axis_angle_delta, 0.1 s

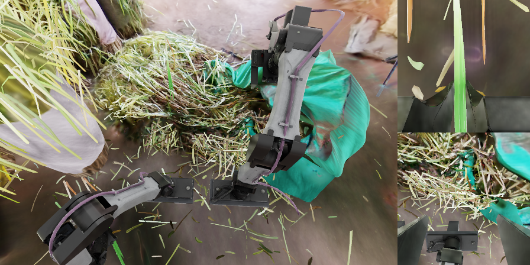R 279 -195 434, 47 0 -88, 0 -100 0, 87. L -159 380 27, 58 36 -73, 59 -80 8, 13. Camera -193 10 959, 48 2 -88, 4 -100 0

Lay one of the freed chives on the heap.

right position: 0.0 0.0 0.0; rotation: 0.39 0.84 0.38 0.1
left position: -1.0 0.9 3.1; rotation: 0.69 0.71 0.17 3.3; gripper: 1.2
